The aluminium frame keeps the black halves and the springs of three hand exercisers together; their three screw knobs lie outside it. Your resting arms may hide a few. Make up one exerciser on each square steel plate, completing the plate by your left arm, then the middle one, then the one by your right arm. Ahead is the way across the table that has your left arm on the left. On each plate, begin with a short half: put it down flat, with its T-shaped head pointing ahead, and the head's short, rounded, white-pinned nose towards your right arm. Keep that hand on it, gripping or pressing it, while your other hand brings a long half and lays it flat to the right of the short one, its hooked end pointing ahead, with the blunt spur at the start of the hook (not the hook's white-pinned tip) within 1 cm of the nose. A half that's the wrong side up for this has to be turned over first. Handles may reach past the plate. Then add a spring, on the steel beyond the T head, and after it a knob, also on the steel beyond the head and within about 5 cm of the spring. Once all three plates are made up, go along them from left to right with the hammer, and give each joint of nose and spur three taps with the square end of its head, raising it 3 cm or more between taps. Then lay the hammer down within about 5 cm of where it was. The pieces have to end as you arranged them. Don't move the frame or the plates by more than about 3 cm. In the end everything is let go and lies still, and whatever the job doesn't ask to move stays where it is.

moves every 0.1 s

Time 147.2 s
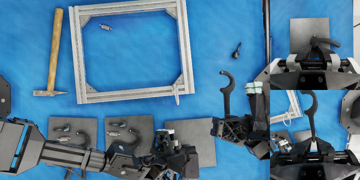C588 R562680238486598513598515490011 L534702212560580503506499400019

R523508469503497496490
R519508466503498496490
R516508465504498497490
R511509463503498498490
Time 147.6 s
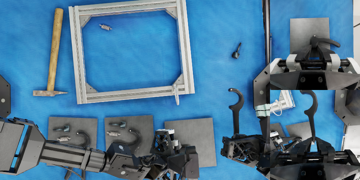C588 R569681225487598514599514491011 L534702212560580503506499400019

R508512462503497498490
R506513463502497498490
R503517463502498498490
R500520463
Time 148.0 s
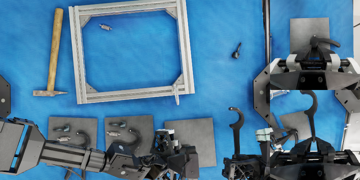C588 R570685212487598515599514493011 L534702212560580503506499400019

R499523462
R500517475
R495518477502498499490
R489521475
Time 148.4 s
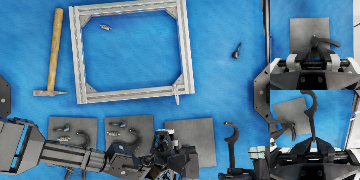C588 R568690201487598515599514494011 L534702212560580503506499400019

R485524472
R482524478
R481522486
R482518492
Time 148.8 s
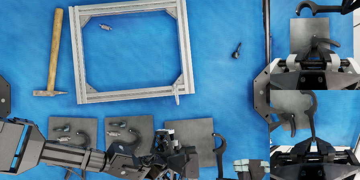C588 R562697193487598514599514495011 L534702212560580503506499400019

R483515496501499499490
R489512499
R492511501
R493511502
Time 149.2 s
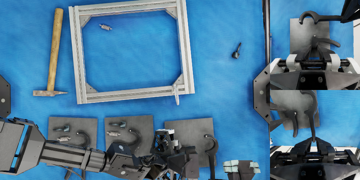C588 R558699192487598514599514495011 L534702212560580503506499400019

R493510503
R495508503
R495507502
R494507500501499499490
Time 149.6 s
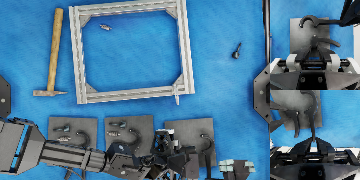C588 R555701192487598514599514495011 L534702212560580503506499400019

R493507501501500500490
R494507501
R497506501
R499505502
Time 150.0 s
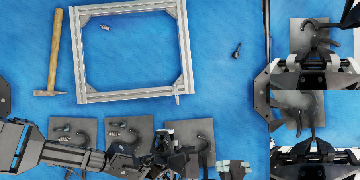C588 R553701192486598513599515495011 L534702212560580503506499400019

R501505502
R501505502
R501505503
R501505503
R501504502
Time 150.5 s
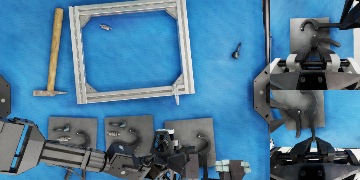C588 R553702192486598514599515495011 L534702212560580503506499400019

R501502502
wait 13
R498502501 L500500500
R496504502 L501502501
R495505502 L500502501
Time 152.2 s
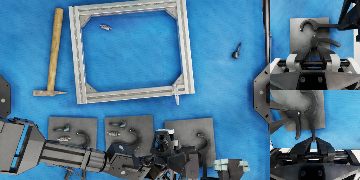C588 R553703193487598515599514495011 L534702212560580503506499400019

R493504502 L500502500
R492502501 L500502500
R493500500 L500502500
R495499499 L500502501
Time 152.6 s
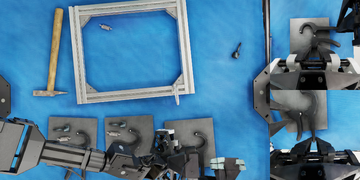C588 R551704193487598515599514495011 L534703212560580503506499400019

R496499499 L500502500
R497499499 L500502500
R497499499 L500502501
R497499499 L500502500
R497499499 L499502500
R498499499
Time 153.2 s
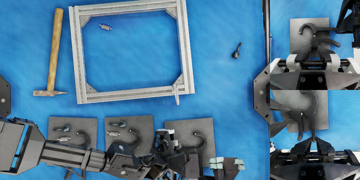C588 R550704193487598515599514495011 L534703212560580503506499400019

L499503500
hold
hold
L499502501
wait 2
L499501500502500500490
L500500500504500500490
L500501500504500500490
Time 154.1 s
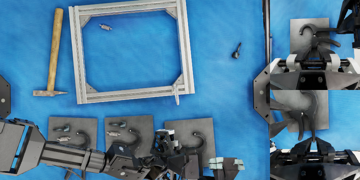C588 R550704193487598514599514495011 L534703212561579504506500400019

hold
R500500500500500500519
R500500500500500500519
R501500500500500500515
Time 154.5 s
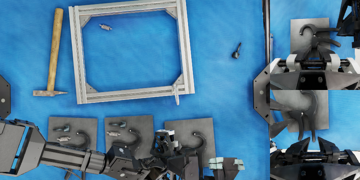C588 R550704193487598514599514495028 L534703212561579505506502400019

R500500500
hold
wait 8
L500499500500500500516
L500499500500500500516
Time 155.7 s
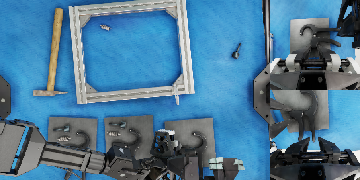C588 R550704193487598514599514495029 L534703213561579505506502400026

L500501499500500501513
L499501498
L499500498
L499500497
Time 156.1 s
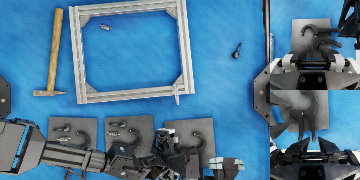C588 R550704193487598514599514495029 L534703213561579505507502400033

L499500496
R500492498 L499500497
R500484496499500501500 L499500497
R502471494498500501515 L494493497
R505462492498499501515 L489484498500501499500
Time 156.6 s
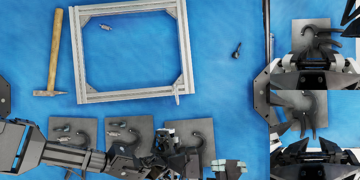C588 R550699193487598514599514494040 L534703214560580506507502400033

R505464493498499501508 L485471498500501499496
R505471494 L484458498
R503482496 L491460498
R500492507499501499500 L490458506499502498500
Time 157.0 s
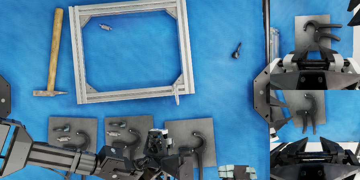C588 R551690192486598513599515494044 L528697214558582506506503400030

R499498517499502499500 L484462514500503501500
R496499529498504499500 L479468523500503502500
R494501538498506498500 L478474531499502501500
R493502539497506498500 L478482534499501501500
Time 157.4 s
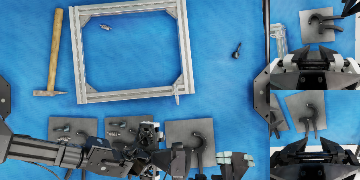C588 R549690200488599512599513490044 L519693221552585504500505400030

R494502540497506498500 L478483533499501500500
R497502542498505498500 L477485533499502501500
R498502543498505498500 L477486533499502501500
R500503544498506498500 L478486536499502501500
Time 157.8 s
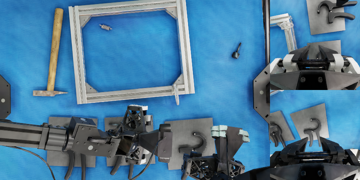C588 R547690214491599509598511484044 L509692232548588503495506400030

R501503544498506498500 L478487536499502501500
R503503544498506498500 L478488536499501501500
R505503543498506498500 L479489536499501501500
R508504543497506497500 L480490537499501501500
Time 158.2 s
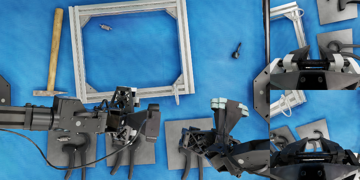C588 R546690229493600507597508477044 L501692244543590501491506401030

R510504543497506497500 L480490537499501501500
R512504542498506497500 L481491538499501501500
R514504541498506497500 L482491538499501502500
R516504540498506497500 L481493538499501502500
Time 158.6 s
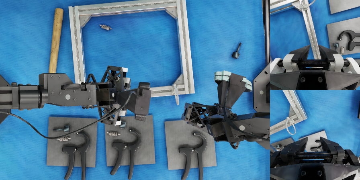C588 R549690243496600504596505471044 L493692257539592499486505401030

R518504540498506497500 L482492539499501502500
R521505539497506497500 L483493539499501502500
R522505538497506497500 L484492539499501502500
R525505536498506497500 L485494540499501502500
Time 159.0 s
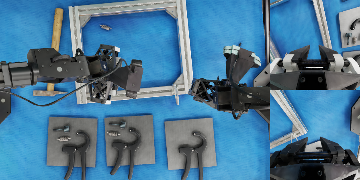C588 R554690257497600501594503465044 L487692270534594497482503402030

R527505534498506497500 L486495541499501502500
R528505533498505496500 L488495541500501502500
R529505532498504497500 L489495541500501503500
R531505531499502497500 L492494542500501502500
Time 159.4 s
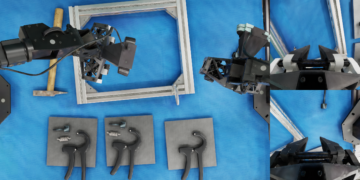C588 R562690269499600500592501462044 L481692283529596495478502403030

R532505530499502498500 L492495543500502502500
R523505518 L496495529
R524506517499502498500 L496497530499500501500
R527507518 L496499533500502502500
